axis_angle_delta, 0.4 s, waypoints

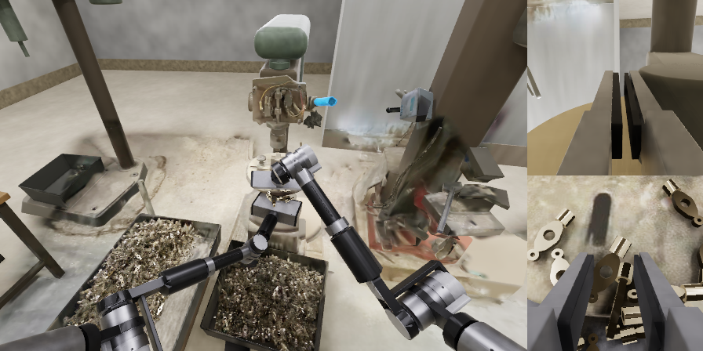R 783 -52 513, 72 -5 -69, -7 -100 0, 20. L 856 -88 427, 93 -34 -12, 34 94 1, 3. Base. Camera 140 0 1038, 80 0 -60, 0 -100 0

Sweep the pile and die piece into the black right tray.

right position: -4.4 0.1 0.5; rotation: -0.09 0.95 -0.30 1.3; gripper: 0.6
left position: 0.0 0.0 0.0; gripper: 0.2
base: 0.0 0.0 0.0
